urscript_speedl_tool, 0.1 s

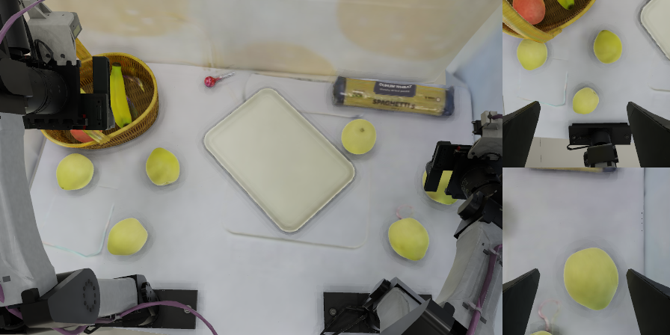R 353 767 263, 6 61 79, 100 1 -8, 87. L -290 573 286, 3 89 45, 100 -1 -4, 87. Camera 885, -4 94 33, 100 5 0

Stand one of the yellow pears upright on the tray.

speedl(in_tool([-0.018, 0.018, 0.015, 0.00, 0.16, 0.00]), a=5) # right
rq_move(0) # right
speedl(in_tool([0.000, 0.000, 0.000, 0.00, 0.00, 0.00]), a=5) # left
rq_move(0) # left
